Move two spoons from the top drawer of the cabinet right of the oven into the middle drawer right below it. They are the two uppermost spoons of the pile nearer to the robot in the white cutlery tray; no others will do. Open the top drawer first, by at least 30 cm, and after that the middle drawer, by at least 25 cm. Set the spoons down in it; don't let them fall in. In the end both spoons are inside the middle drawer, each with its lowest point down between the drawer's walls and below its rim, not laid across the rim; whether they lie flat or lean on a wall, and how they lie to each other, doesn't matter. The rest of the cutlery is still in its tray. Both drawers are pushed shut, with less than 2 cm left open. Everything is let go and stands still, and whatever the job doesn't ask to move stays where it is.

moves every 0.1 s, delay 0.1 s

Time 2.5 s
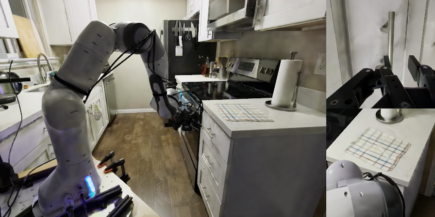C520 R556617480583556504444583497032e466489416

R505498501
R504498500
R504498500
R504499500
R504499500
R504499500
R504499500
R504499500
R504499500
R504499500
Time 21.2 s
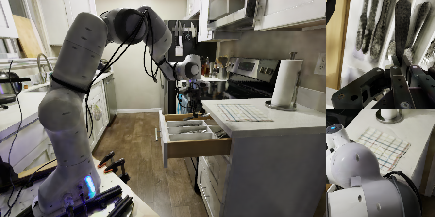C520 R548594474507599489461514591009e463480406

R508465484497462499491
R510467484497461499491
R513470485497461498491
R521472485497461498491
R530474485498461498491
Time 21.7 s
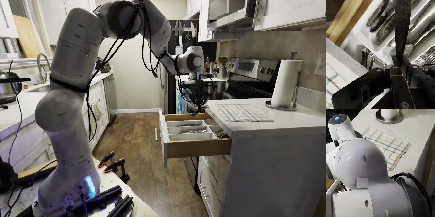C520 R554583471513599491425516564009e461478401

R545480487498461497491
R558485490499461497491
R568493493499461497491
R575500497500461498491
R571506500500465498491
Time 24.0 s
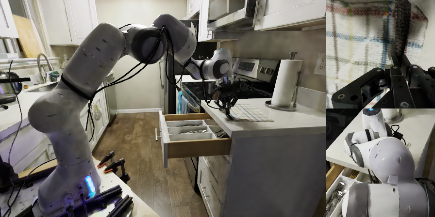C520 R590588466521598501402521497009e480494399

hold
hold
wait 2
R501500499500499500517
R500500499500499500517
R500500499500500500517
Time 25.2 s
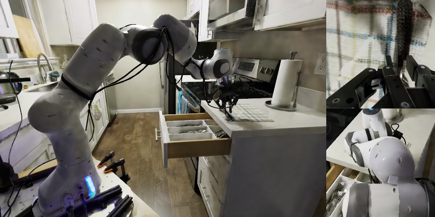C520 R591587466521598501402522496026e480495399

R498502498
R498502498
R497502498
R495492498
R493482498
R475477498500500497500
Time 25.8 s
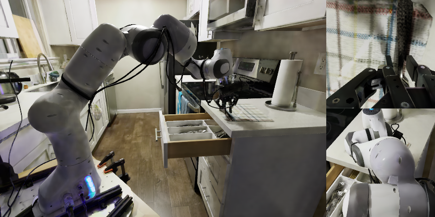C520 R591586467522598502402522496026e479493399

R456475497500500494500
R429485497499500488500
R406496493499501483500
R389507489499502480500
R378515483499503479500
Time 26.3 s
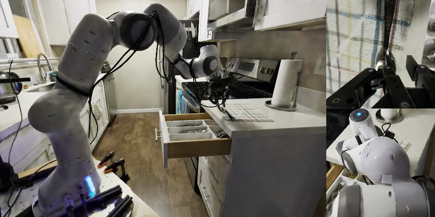C520 R578579474539592506408539493026e468482398

R380522475498504480506
R400519473500504485506
R415509477502505485505
R437500480504504487500
R435500485504504484500
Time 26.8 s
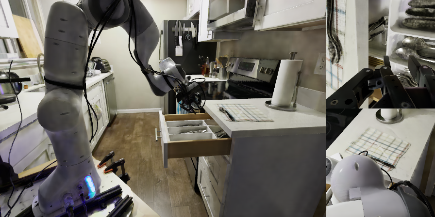C520 R545588472559581504420559491032e449470398

R447499487504504486500
R435502489504504481500
R425504491503504476500
R412506493504504472500
R403509496504503478500
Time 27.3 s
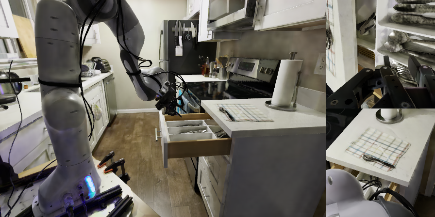C520 R522593474576565506436576492032e438466400

R403510495504503486500
R410512494503503492500
R417515491503504495500
R435526490502505497500
R450538490502505498500
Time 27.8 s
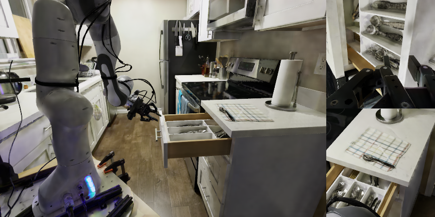C520 R486600478583556509445583493032e431467406

R475551490501505499500
R492560490500506499500
R503553494501505499500
R507545498501504499500
R508529499501503499500
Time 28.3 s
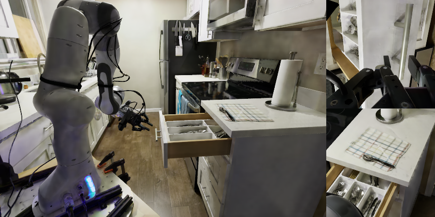C520 R478618477583556507445583493032e435473417

R507514498502503498500
R507503497502503498500
R506497496502502497500
R506495495502502497500
R505496494502502497500
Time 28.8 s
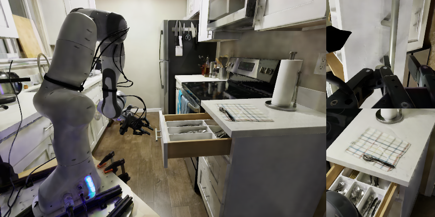C520 R479622478582556507444583494032e438478423

R505496493502502498500
R505496493502502498500
R505496493502502498500
R505496493502502498500
R505496493502502498500
R504496493501502498500
R503496495
R501496496
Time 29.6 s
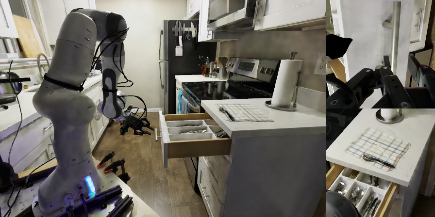C520 R480622477583555506445583496032e438478423

R500497496
R500497496
R500497496
R500497496
R500497496
R500497496
R499497496
R499497497
R499497498
R500498498
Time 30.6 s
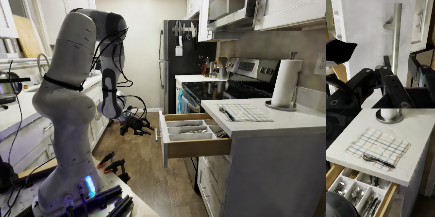C520 R480621476584555506446584496032e438478423

R500498498
R500498498
R500498498
R500498499
R506502499
R512507500
R518513501
R523518503
R520521504
R517522506
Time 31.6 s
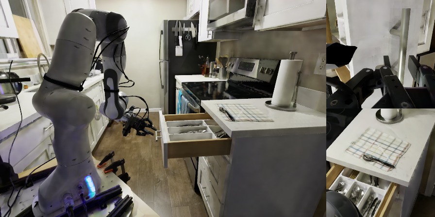C520 R486622475585553505447585496032e439478423

R511520507
R506516508
R503514508501499503468
R502512508501499502468
R502512507501499502471
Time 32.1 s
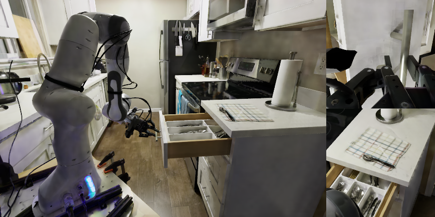C520 R488625475584553506447585496020e441480425

R504508507500500502480
R505505507500500501488
R505505507500500501488
R505505507500500501488
R505505507
R505505507
R504505507
R504505507
R507505507
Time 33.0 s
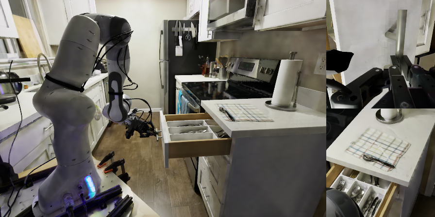C520 R489626475584553505447585496012e442481425

R509505507
R517505508
R525505508
R538505509
R548505510
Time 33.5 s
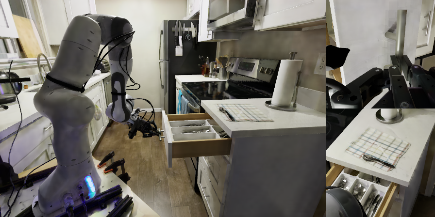C520 R495626475585553505447585497012e445482425

R560505511
R569505511
R576505512
R580505512
R582505512
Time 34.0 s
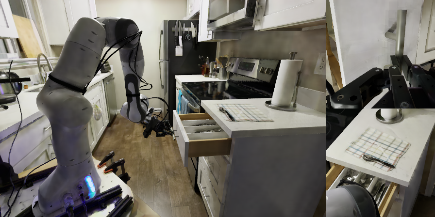C520 R519626477585553505447585497012e453486423

R581505512
R580505512
R579505512
R574505512
R569505511
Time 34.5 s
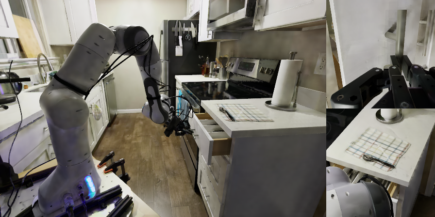C520 R550626480585553505447585497012e464493421

R560505511
R552505510
R541506509
R532506509
R521506508
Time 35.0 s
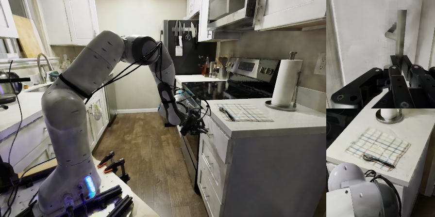C520 R570626481585553505447585497012e472500420

R512506508
R510505507
R510505507
R510505507
R510505507
R510505507500499502520
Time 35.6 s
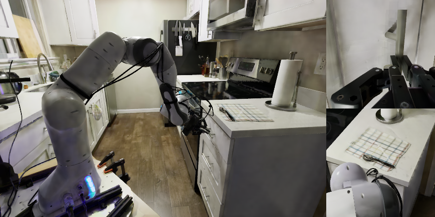C520 R571626481584553505447585496012e473502420

R510505507500499502520
R510505507500499502520
R506507506500499502511
R501508505
R497508504
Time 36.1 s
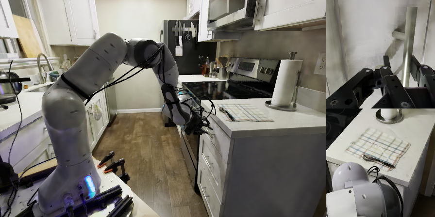C520 R574626482585553506447585497032e474503420

R496507503
R495506502
R495506502
R495505502
R495505502
R495505502
R488501501
R480496501
R471489500
R462483498
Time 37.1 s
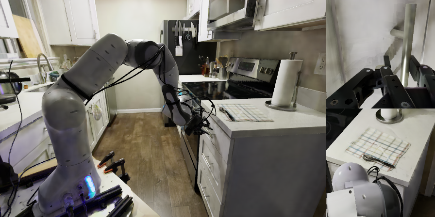C520 R573626484584553507447585497032e473502420

R452480495
R446478491
R441483488
R439488486
R448509485500503499500
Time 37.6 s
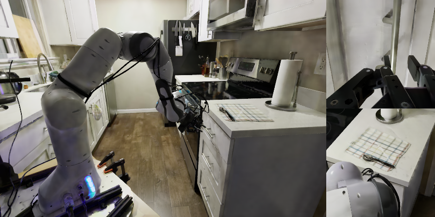C520 R560622485583555508445583494032e469497421

R460527486500503499500
R475545487500503499500
R488557491
R498570495
R505578500
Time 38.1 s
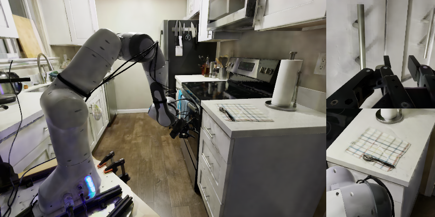C520 R551636481583556505444583494032e469502424

R510584504502501498500
R513587506503501498500
R518578507503501498500
R522569507503500498500
R522551507503500498500
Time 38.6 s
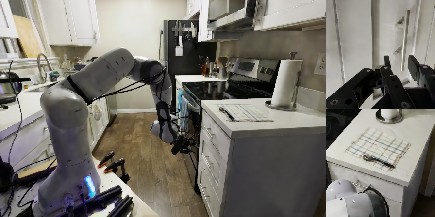C520 R555664480583556505445583494032e476523429

R520537507503500499500
R513522506
R506512506
R501506506
R498503504
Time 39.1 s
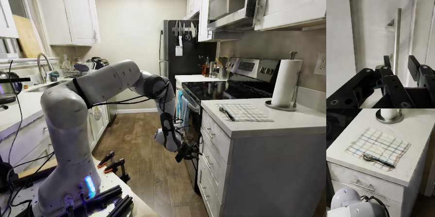C520 R561673481584554505446584496032e478535430

R497502503
R496503502
R495503501
R495503501
R495503501
R495503501
R495503501
R495503501
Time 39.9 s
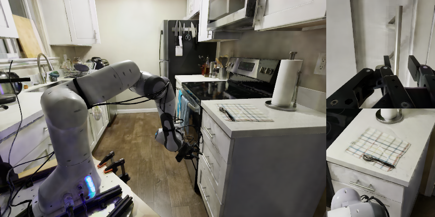C520 R561673482584554506446584496032e478536430

R496502500
R497501500
R498500500
hold
hold
hold
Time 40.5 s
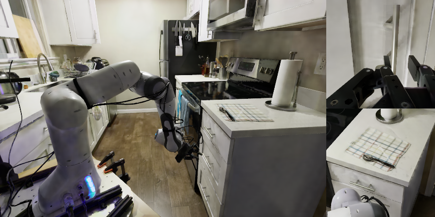C520 R560674482583555506445584495032e478536430

hold
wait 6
R505503500
R512507500
R522514501
R532521502
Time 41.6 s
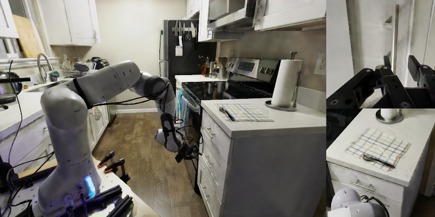C520 R561674482583555506445584497032e479538429

R537525502
R539527502
R534524503
R528520504
R520514504
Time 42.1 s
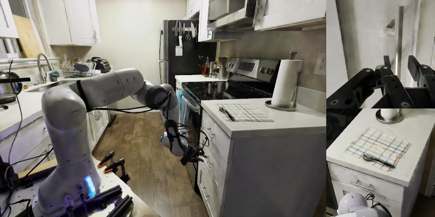C520 R570681482583555506445583498032e481547427

R513509504
R510506503498499499468
R508504503498499499468
R507503502498499500471
R506503502497499500481
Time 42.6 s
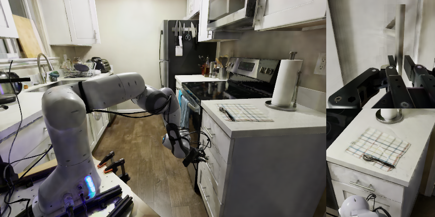C520 R572682483584554507445584498012e481551426

R506503501497499500488
R506503501498499500488
R506503501498499500488
R506503501
R506503501
R506503501
R506503501
R501503501
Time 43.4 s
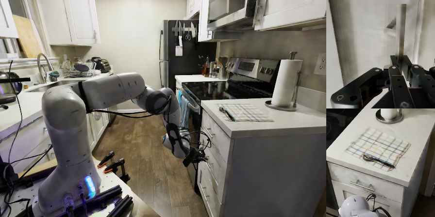C520 R572682483584555507446584497012e481550427

R495503501
R484503500
R472503499
R454503498
R437503497
R418503496
R403503495
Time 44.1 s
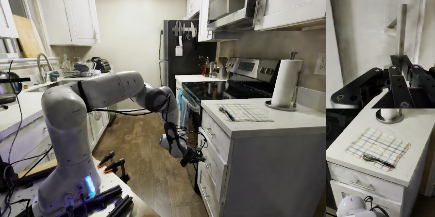C520 R565682482585553506448585496012e479547429

R393503494
R387503493500500503490
R384503493500500504490
R384503493500500504490
R385503493500500504490
